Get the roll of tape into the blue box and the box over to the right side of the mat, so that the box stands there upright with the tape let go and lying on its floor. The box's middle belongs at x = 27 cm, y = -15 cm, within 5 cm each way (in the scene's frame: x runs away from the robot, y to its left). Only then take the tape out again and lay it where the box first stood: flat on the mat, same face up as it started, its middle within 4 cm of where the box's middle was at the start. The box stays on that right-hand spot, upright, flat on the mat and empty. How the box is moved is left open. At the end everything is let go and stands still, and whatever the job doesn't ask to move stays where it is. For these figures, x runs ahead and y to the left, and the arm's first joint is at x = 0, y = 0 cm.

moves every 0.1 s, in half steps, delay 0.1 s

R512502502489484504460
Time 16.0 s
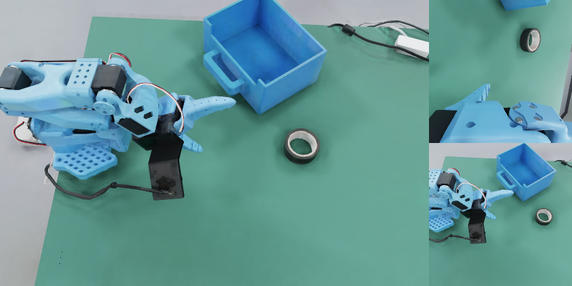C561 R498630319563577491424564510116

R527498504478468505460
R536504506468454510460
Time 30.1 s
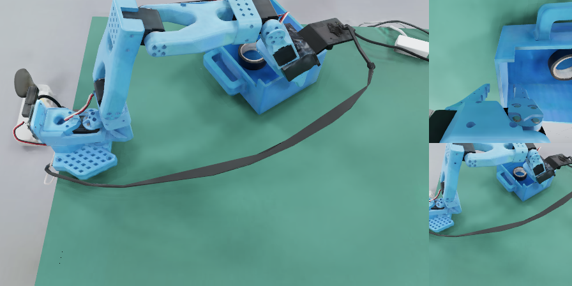C561 R529631350538592513549491414029

R500500500500500500471
R500500500500500500483
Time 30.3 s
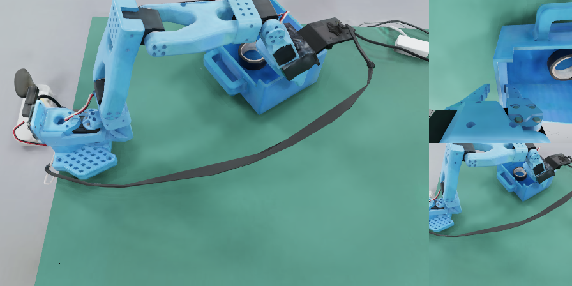C561 R529631351538592513551491414012

R504498493500502500495
R502498494500502500495
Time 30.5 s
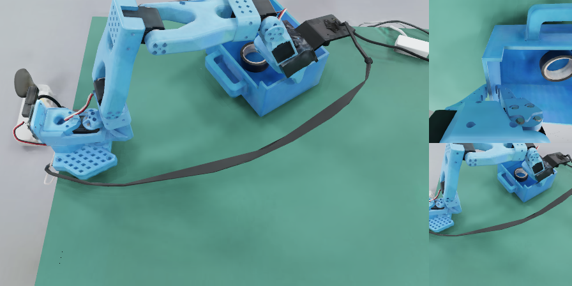C561 R529631351537592514552492415006

R502500494500502500495
R501500496
R501500496
R501500496
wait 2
R504484488500506500495
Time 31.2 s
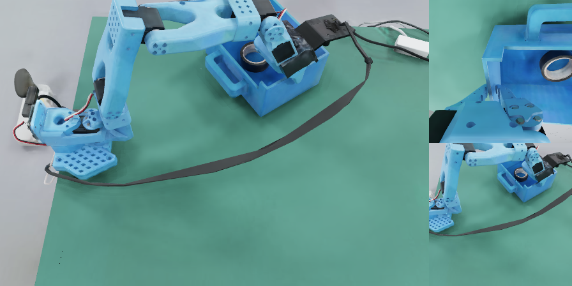C561 R529631351537592513552491415006

R508468478500510500495
R510466456500518500495
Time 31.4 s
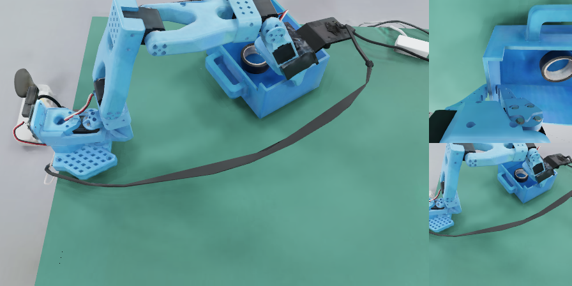C561 R528631349535593512550492414006

R513464446501522496495
R511466458501518493495
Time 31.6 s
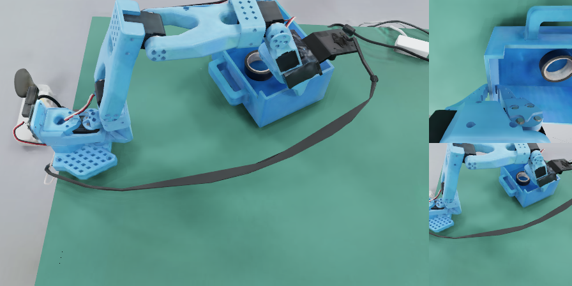C561 R529630343533594508543493410006

R513472456502518491495
R512478448500522490495
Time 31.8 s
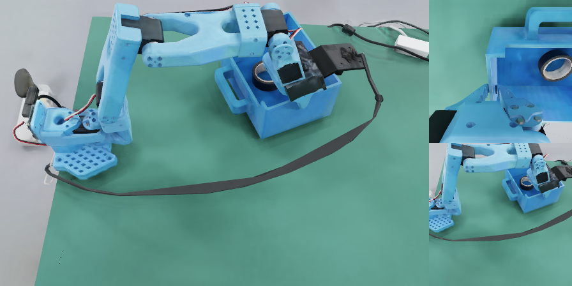C561 R529628338533594505536493407006

R512480453500520490495
R509480454502520491495
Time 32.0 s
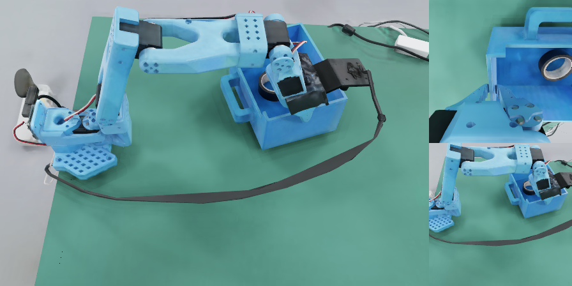C561 R530628331533594502528492404006

R510482446501522493495
R511484452501520493495
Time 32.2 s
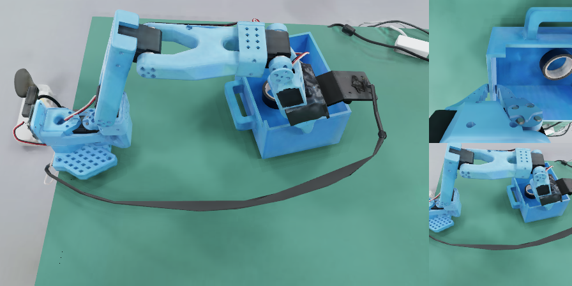C561 R530628326534594500521492403006

R508484452499520492495
R503488448499520494495
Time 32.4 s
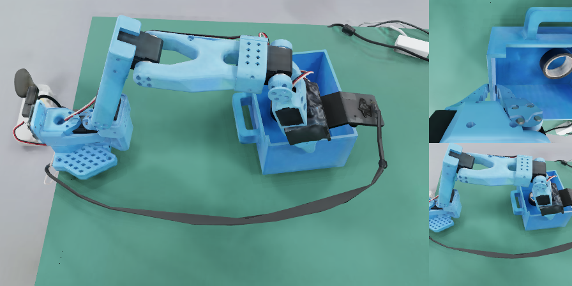C561 R531627319534594497512492401006

R504486457498518493495
R502486453499520492495
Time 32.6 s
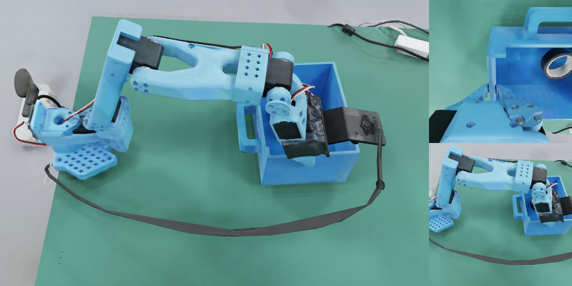C561 R530627313534594494504492400006

R497488446498522493495
R498490452499518494495
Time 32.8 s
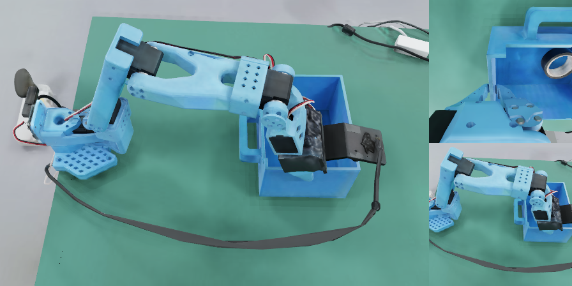C561 R529627308534594491496492400006

R495490452499518494495
R490490446498522496495
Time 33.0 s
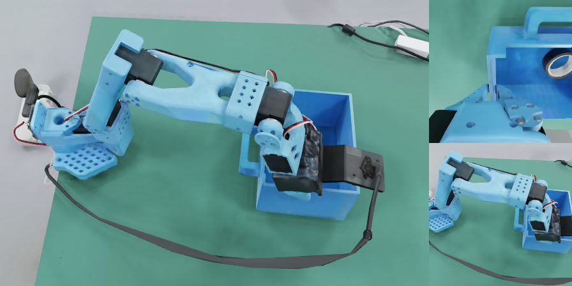C561 R528627302533594488489492401006

R491490451498520493495
R488490451498520493495
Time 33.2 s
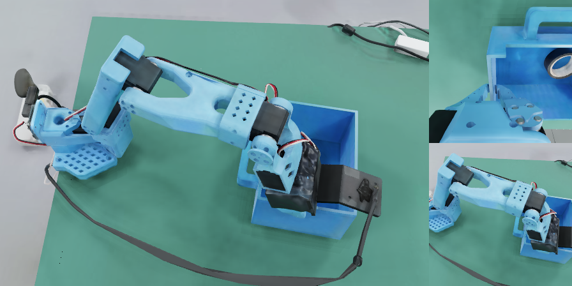C561 R526627296532594486480492402006

R485492446498522496495
R486490450497520495495
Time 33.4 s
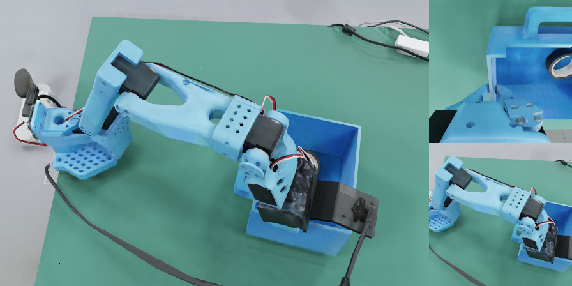C561 R524627291531594483473492404006

R486490450497520495495
R488490451497518495495
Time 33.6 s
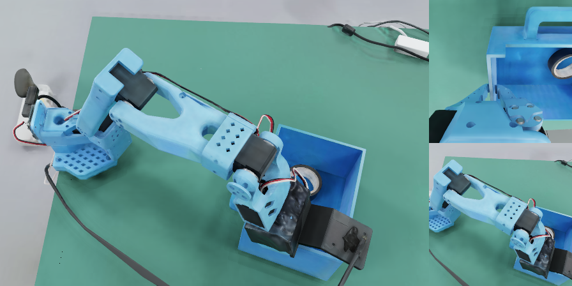C561 R522627285529594481465491407006

R487492453497518495495
R496492473497510495495
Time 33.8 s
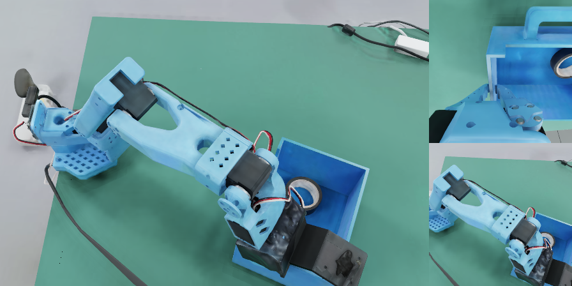C561 R520627280528594478458491410006

R500500484498506496495
R501508486498504496495
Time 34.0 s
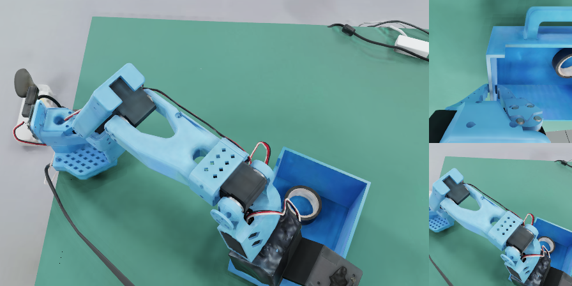C561 R519628278527594477455491411006

R500510484498506496495
R497508485498506496495
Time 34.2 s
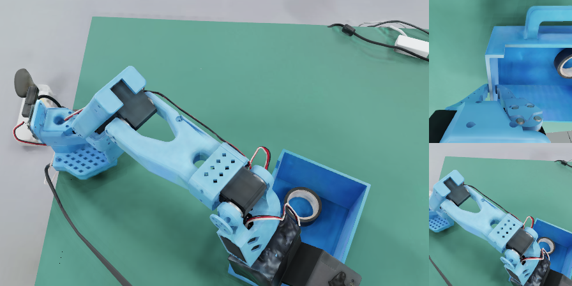C561 R518629276527593477454491412006

R497508487498504496495
R499508489498504496495
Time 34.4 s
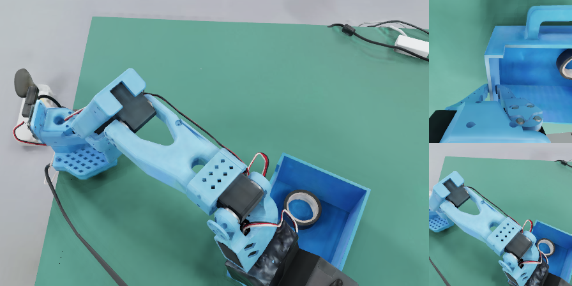C561 R518630275527593476453491412006

R500506487498504496495
R497506487498504499495
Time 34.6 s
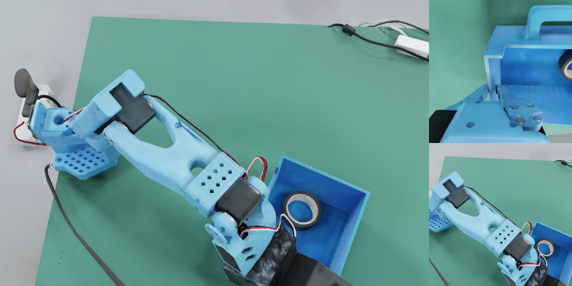C561 R518631274527593475452491413006

R499506489498504499495
R500506490
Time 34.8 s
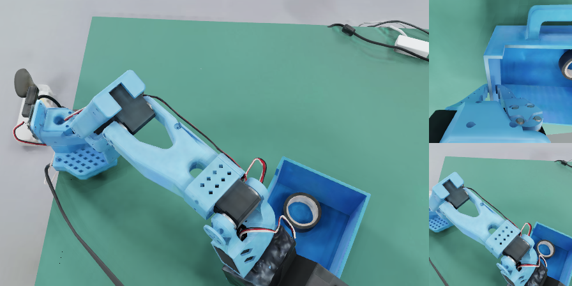C561 R518631274527593475451491413006

R499506492
R498506493
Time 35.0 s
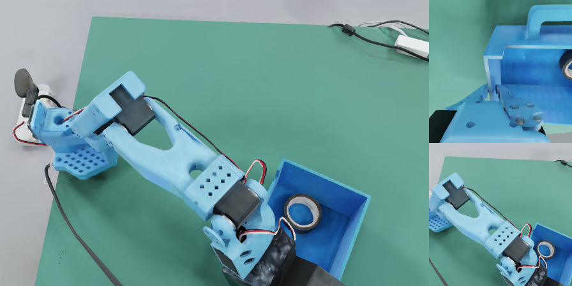C561 R518631274528593474451491413006

R499504494
R499504494
R499504494
R499504494
R500504497
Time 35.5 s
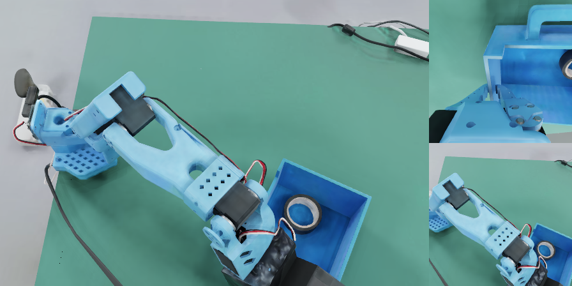C561 R518631273528592474451491413006

R500504497
R500504497
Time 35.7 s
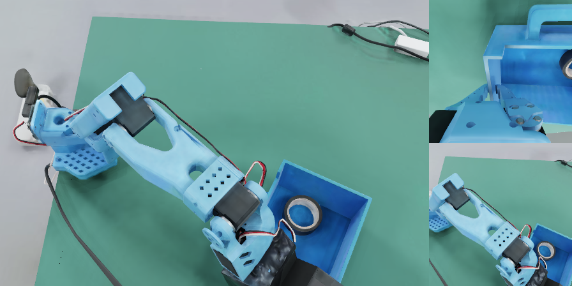C561 R518631273528592474451490414006

R498504499
R492502488500506500524
R488500480500510500524
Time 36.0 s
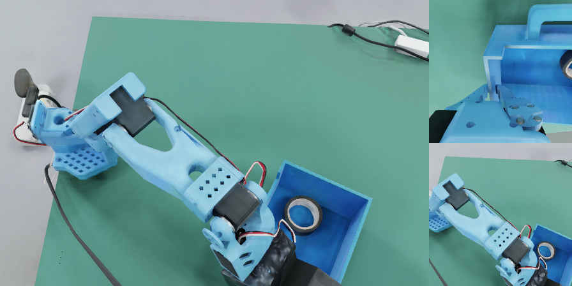C561 R517631272528592473450490414009

R485484493502506501518
R495464519
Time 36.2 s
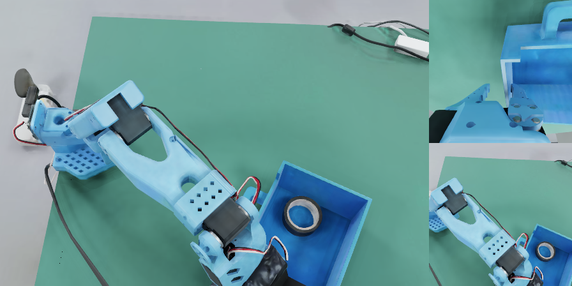C561 R515631268527592471445490417027

R494428542501494498500
R493398559498492496500
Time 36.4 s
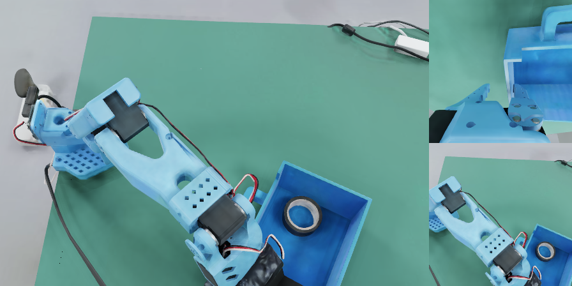C561 R513627269526592472444490418029

R524442581499490486500
R557500601504488480500
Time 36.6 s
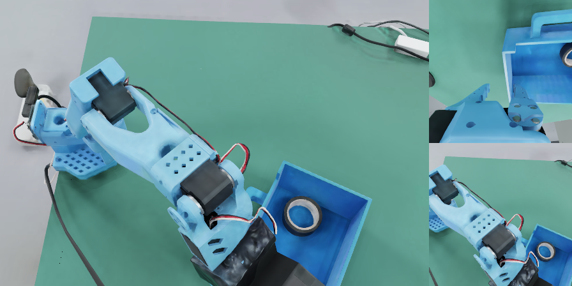C561 R512619273529591470443491418029

R554520595507486485500
R542512575504488485500
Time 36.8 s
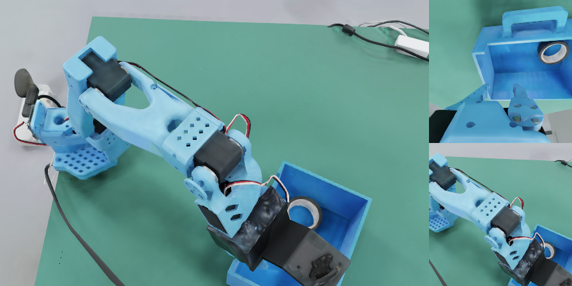C561 R517621282535590473444496417029

R525502546502492491500
R511496527501492498500
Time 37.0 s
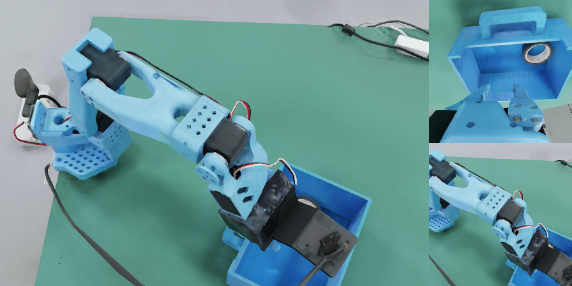C561 R520622286539589474445500416029

R508492519501494498500
R508492519501494498500
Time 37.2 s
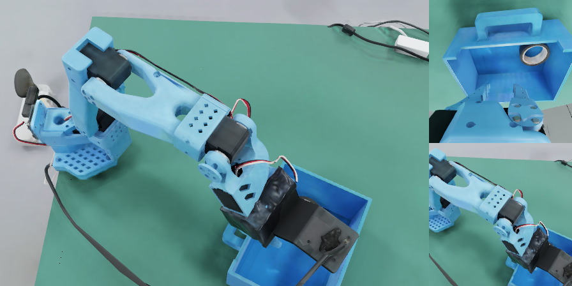C561 R520623287539589475446500416029

R506492521501494498500
R508492519501494498500
R504494514
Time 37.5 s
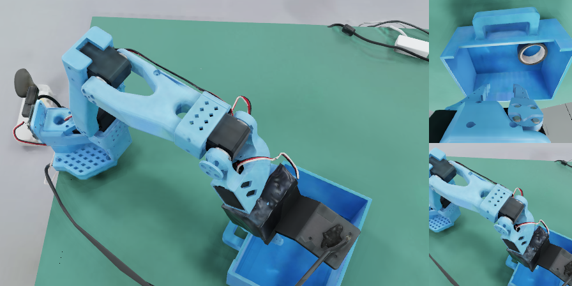C561 R521622288540588475446500416029

R501498508
R501498506
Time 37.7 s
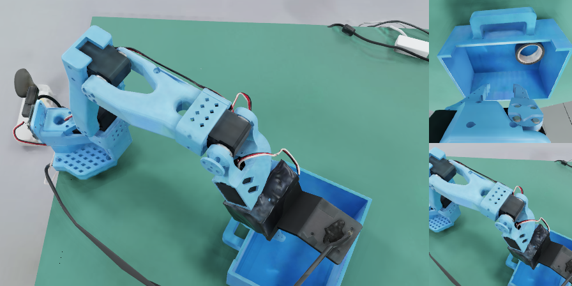C561 R521622289540588475447500415029

hold
hold
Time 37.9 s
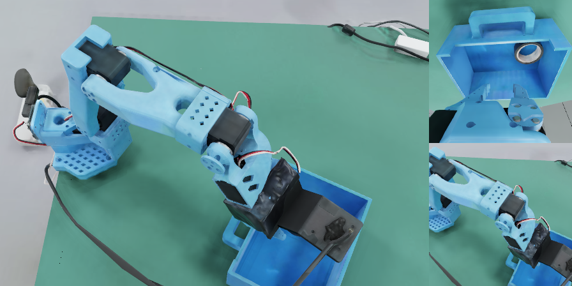C561 R521621289541588475447500415029

hold
hold
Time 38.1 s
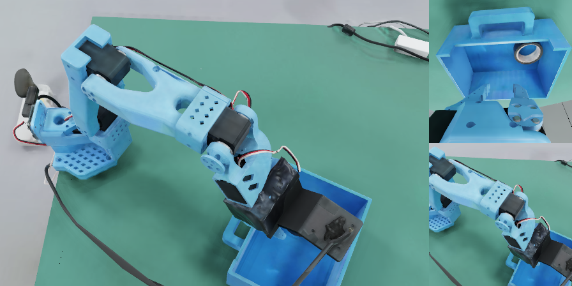C561 R521621289541588475448500415029

R506518505500496500500
R512538510500494503500
R518552512503492505500
